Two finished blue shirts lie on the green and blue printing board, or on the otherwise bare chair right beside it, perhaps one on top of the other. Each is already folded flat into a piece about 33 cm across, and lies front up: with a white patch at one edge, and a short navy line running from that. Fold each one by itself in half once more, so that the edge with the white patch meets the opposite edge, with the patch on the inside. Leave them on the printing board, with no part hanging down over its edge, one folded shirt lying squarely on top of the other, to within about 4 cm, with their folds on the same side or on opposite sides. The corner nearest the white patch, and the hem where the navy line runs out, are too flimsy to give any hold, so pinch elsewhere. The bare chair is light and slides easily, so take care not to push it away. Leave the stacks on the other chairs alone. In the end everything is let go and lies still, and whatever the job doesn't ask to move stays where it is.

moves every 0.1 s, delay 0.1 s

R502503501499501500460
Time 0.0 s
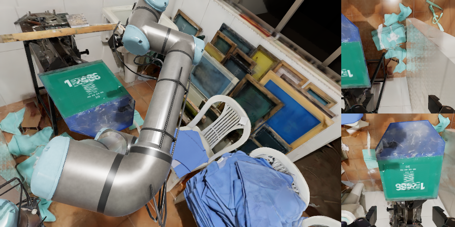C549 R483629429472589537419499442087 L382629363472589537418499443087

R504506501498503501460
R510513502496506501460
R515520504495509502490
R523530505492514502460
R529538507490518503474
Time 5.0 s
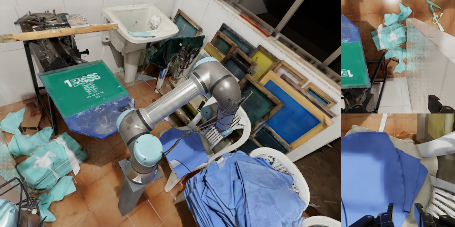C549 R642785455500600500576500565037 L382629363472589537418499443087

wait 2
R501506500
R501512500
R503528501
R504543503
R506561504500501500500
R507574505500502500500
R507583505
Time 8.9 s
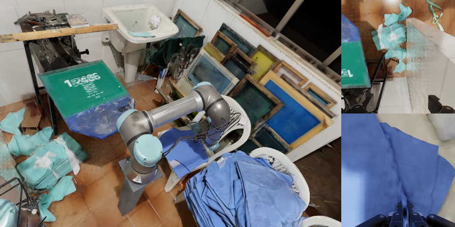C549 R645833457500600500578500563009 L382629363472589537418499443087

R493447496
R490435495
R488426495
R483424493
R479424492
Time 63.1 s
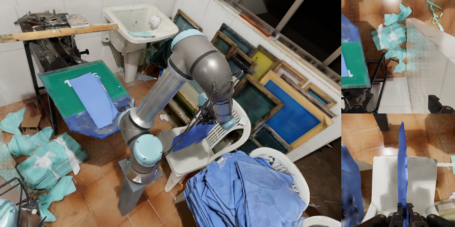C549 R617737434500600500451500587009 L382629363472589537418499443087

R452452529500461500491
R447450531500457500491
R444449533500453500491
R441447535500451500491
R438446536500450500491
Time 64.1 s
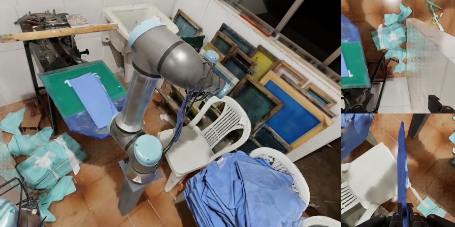C549 R581704455499600500400499505009 L382629363472589537418499443087

R427437538500453499491
R424439538500457500491
R421442539500460500491
R418446539500465500491
R416450539501469500491
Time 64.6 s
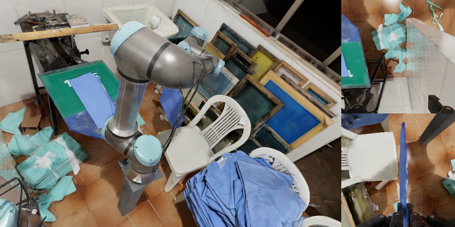C549 R561688466500600499407499464009 L382629363472589537418499443087

R413456539501474500491
R410460539501479500491
R410468538500484500491
R411473536500489500491
R416479534500493500491
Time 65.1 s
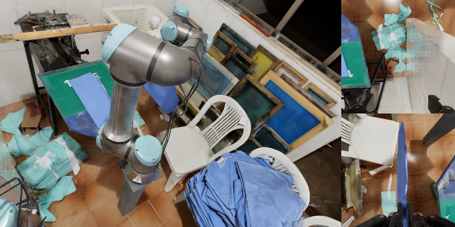C549 R535676478500600500420500441009 L382629363472589537418499443087

R421483531500496500491
R429486527
R437488524
R447491521
R455492518
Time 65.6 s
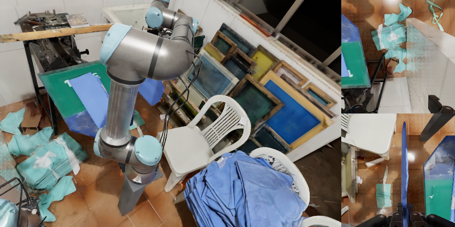C549 R511670488500600500422500437009 L382629363472589537418499443087

R466494514
R475495510
R484497507
R491498504
R495499502
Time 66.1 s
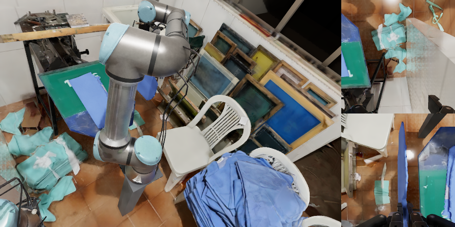C549 R502669491500600500423500437009 L382629363472589537418499443087

R498499501
hold
hold
hold
hold
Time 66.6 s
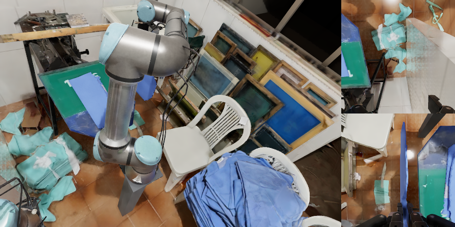C549 R502669492500600500423500437009 L382629363472589537418499443087

hold
hold
hold
hold
hold
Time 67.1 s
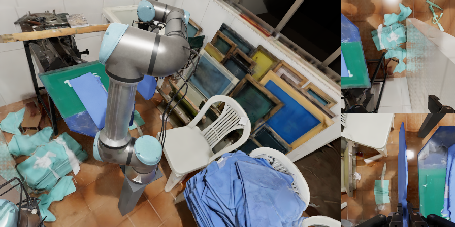C549 R502669492500600500422500437009 L382629363472589537418499443087

hold
hold
hold
hold
hold
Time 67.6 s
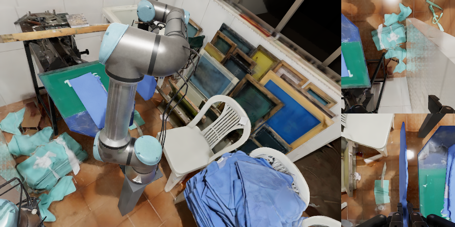C549 R502669492500600500422500437009 L382629363472589537418499443087

hold
hold
hold
hold
hold
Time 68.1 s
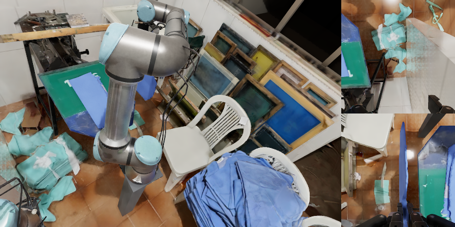C549 R502669492500600500422500437009 L382629363472589537418499443087

hold
hold
hold
hold
hold
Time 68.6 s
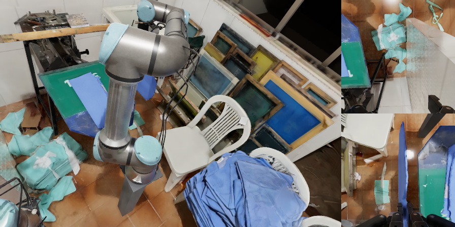C549 R502669492500600500422500437009 L382629363472589537418499443087

hold
hold
hold
hold
hold
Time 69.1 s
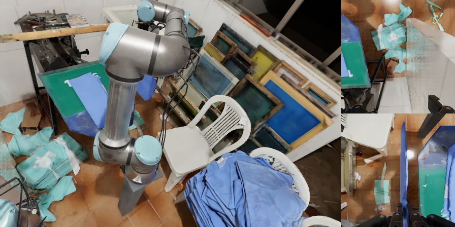C549 R502669492500600500422500437009 L382629363472589537418499443087

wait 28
R494500495
R487500490
R471500476
R457499464
R444499452
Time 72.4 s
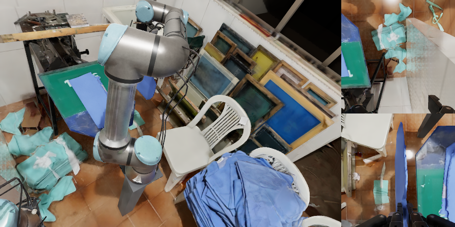C549 R499669489500600500422500437009 L382629363472589537418499443087

R436500444
R430500440
R428501437
R426505437
R426509437
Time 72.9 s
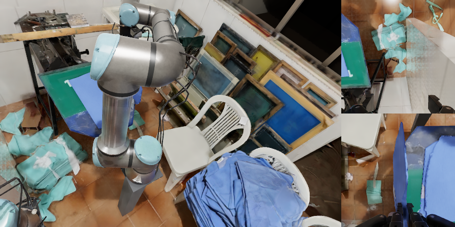C549 R477669471500600500422500437009 L382629363472589537418499443087

R427517438
R427522439
R428528440
R429532440
R429534440
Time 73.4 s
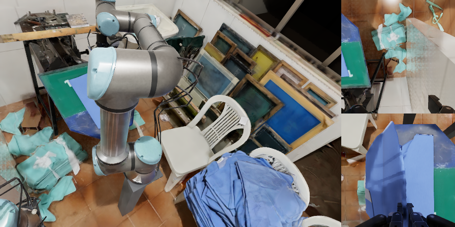C549 R455675453500600500422500437009 L382629363472589537418499443087

R429534440
R431531442
R433528443
R441522450
R448516456
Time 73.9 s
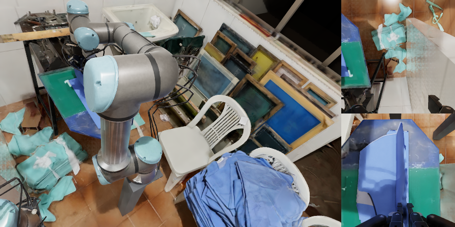C549 R434684436500600500422500437009 L382629363472589537418499443087

R460511466
R470507475
R481504484
R489502490
R494501495
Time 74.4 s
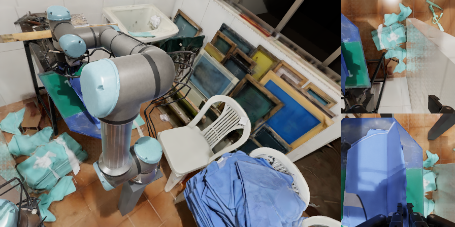C549 R425687428500600500422500437009 L382629363472589537418499443087

R496500498
R498500499
hold
hold
hold
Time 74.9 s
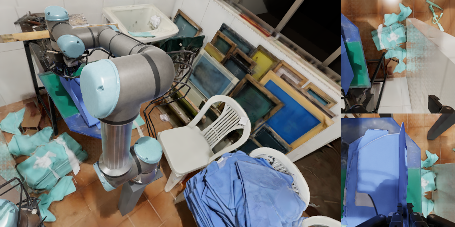C549 R424687427500600500422500437009 L382629363472589537418499443087

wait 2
R506502503
R511504505
R523511515
R534517524
R543519533
R549519539
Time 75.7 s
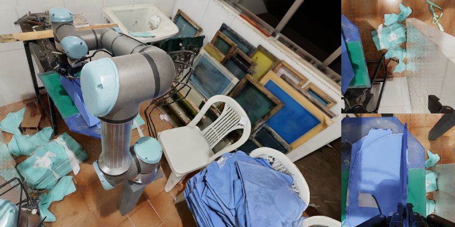C549 R429690431500600500423500437009 L382629363472589537418499443087

R556521544
R560522548
R562529549
R562536549
R558546545
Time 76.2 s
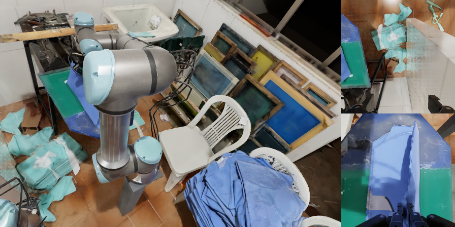C549 R446696445500600500423500437009 L382629363472589537418499443087

R554555542
R544561534
R536564527
R526559519
R519553513
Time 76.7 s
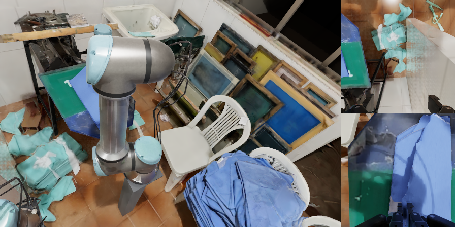C549 R460713456500600500423500437009 L382629363472589537418499443087

R513541508
R509532504
R505521502
R503513501
R502507500
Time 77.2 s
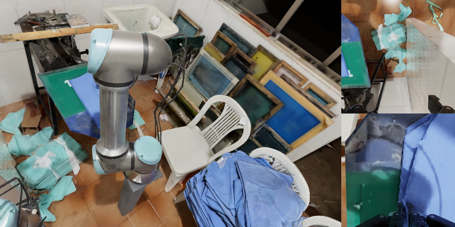C549 R462724458500600500423500437009 L382629363472589537418499443087

R502503500
R502502499
hold
hold
hold
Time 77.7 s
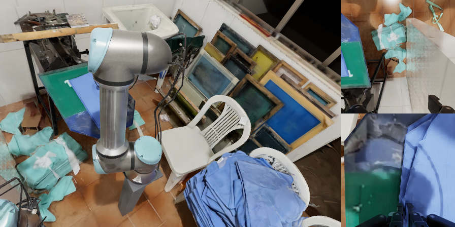C549 R463724458500600500423500437009 L382629363472589537418499443087

hold
hold
hold
R499499501500500500528
R499498501500500500528
R499498501500500500528
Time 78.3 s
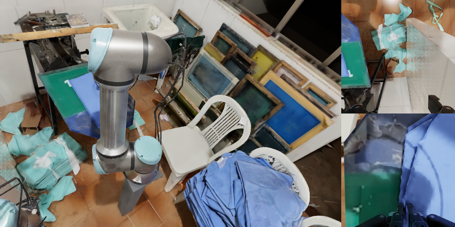C549 R463725458500600500422500437009 L382629363472589537418499443087

R499497501500500500528
R499494500500500500521
R500490500500500500507
R502480500
R504471500
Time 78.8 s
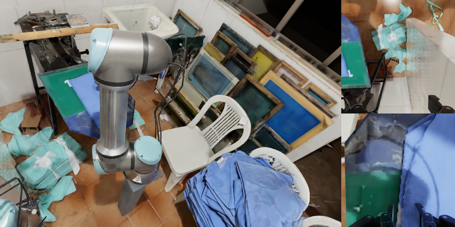C549 R463723458500600499422499437037 L382629363472589537418499443087

R512459501
R521449501
R535442501
R546438501
R558436500
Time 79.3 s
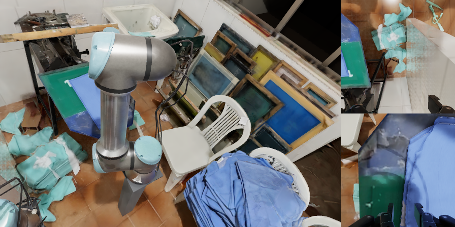C549 R468711458500600499422499437037 L382629363472589537418499443087

R566436500
R570437500
R572438500
R566444500
R560450500
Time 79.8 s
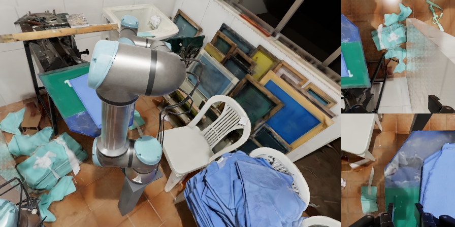C549 R489691458500600499422499437037 L382629363472589537418499443087

R547461499
R536470499
R523480500
R514488500
R507493500
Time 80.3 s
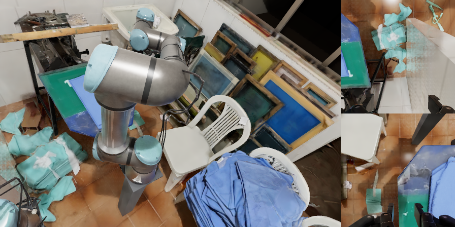C549 R501681458500600499422499437037 L382629363472589537418499443087

R503496500
R502498501
hold
hold
hold
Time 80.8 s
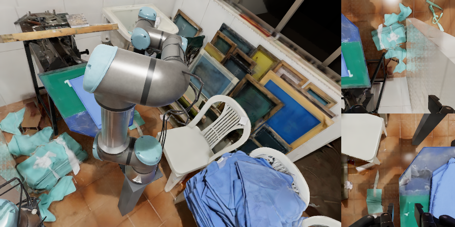C549 R502680458500600500422499437037 L382629363472589537418499443087

hold
hold
hold
hold
hold
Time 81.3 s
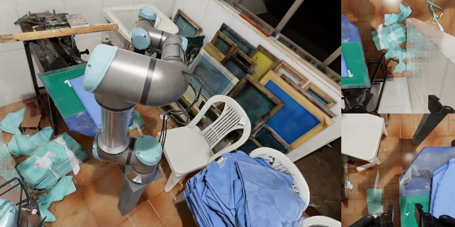C549 R502680458500600500422500437037 L382629363472589537418499443087

hold
hold
hold
hold
hold
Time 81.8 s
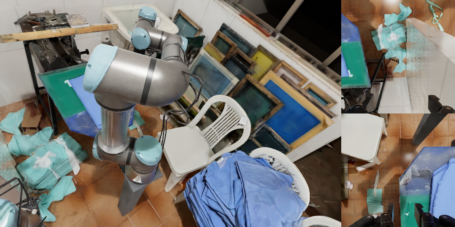C549 R502680458500600500422500437037 L382629363472589537418499443087

hold
hold
hold
hold
hold
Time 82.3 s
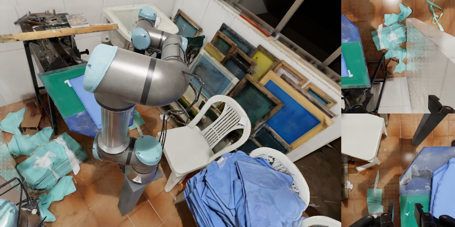C549 R502680458500600500422500437037 L382629363472589537418499443087

done
